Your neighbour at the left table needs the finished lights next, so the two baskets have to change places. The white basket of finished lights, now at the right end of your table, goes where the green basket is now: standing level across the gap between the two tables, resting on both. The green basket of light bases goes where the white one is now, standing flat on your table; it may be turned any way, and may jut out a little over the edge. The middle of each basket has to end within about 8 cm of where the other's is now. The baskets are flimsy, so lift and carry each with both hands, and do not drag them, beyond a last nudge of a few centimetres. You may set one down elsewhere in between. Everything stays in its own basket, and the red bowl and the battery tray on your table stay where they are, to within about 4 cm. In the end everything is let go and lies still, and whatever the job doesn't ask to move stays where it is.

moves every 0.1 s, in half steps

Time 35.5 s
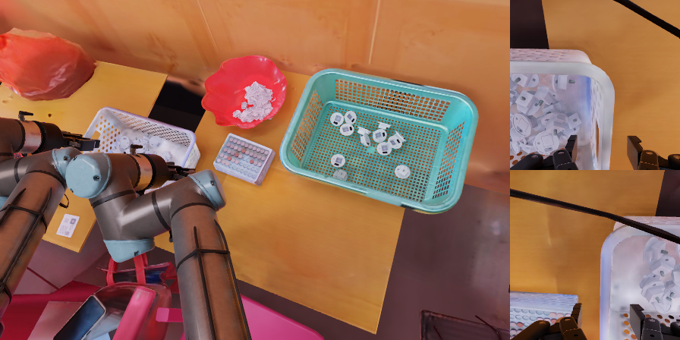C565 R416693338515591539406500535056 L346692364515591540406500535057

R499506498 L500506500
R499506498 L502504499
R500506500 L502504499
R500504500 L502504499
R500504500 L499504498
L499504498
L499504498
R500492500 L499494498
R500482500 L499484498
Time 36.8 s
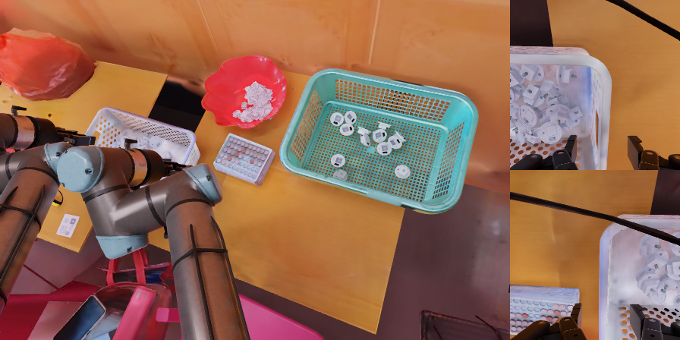C565 R416688338515591539406501535056 L346687364514591539406500535058

R494348483 L494350483
R490338473 L490338473
R487346463 L485348464
R487356459 L485358460
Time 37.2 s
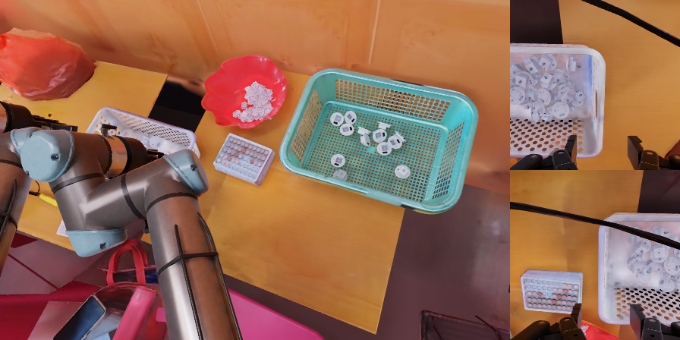C565 R415669335515591538406501535056 L345668361514591539406500535058

R487386463 L487388463
R490412469 L488414470
R494442478 L492444479
R496464486 L494466487
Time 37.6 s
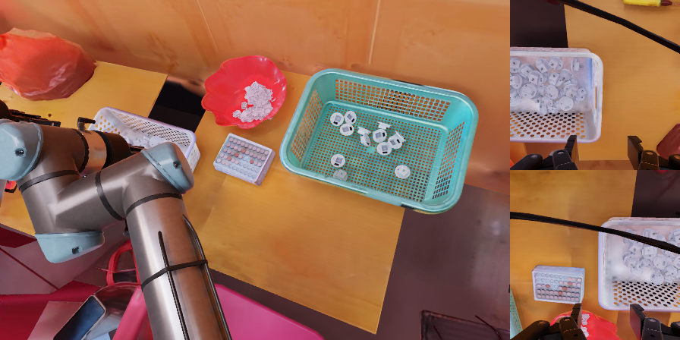C565 R414658332515591539406501535056 L344657358514591539406500535058

R496478490 L498480492
R499486494 L497488495
R498492497 L498494497
R499496498
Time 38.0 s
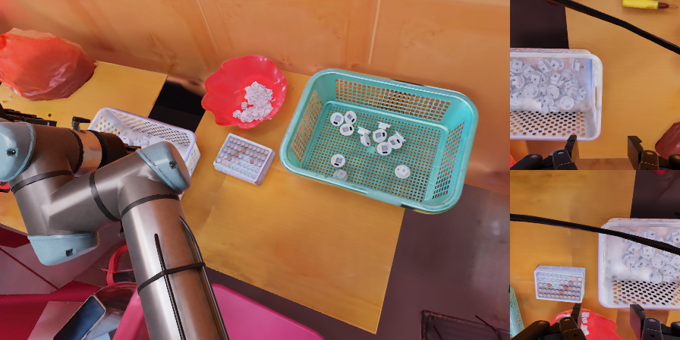C565 R414656331515591539406501535056 L343655357514591539406500535058

hold
hold
hold
hold
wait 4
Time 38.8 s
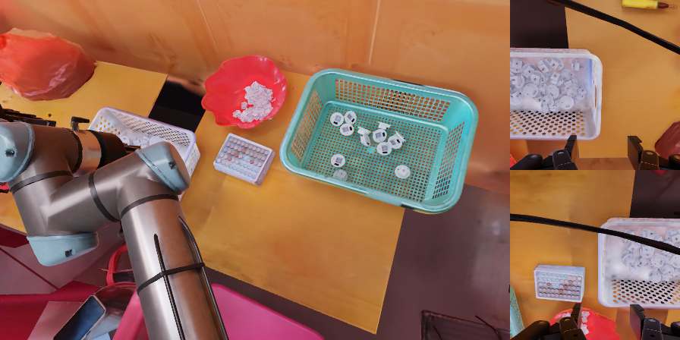C565 R414655331515591539406500535056 L343655357514591540406500535058

hold
hold
hold
hold
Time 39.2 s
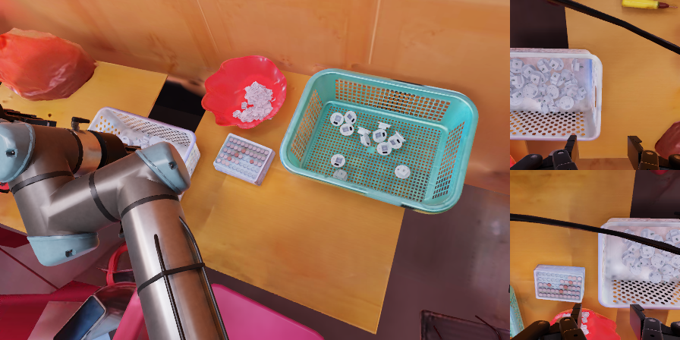C565 R414656331515591539406500535056 L343655357514591539406500535058

hold
hold
hold
hold
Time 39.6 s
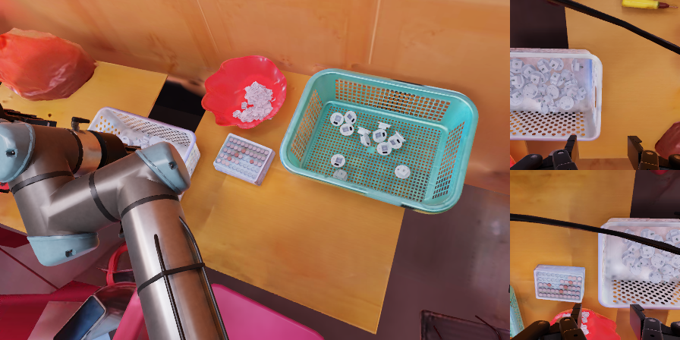C565 R414656331515591539406501535056 L343655357514591539406500535058

hold
hold
hold
hold
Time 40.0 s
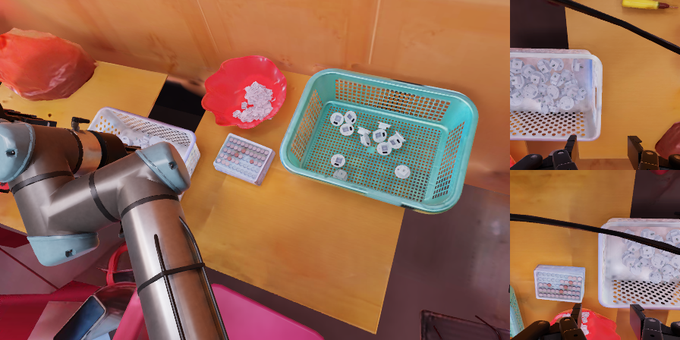C565 R414656331515591539406501535056 L343655357514591539406500535058

done
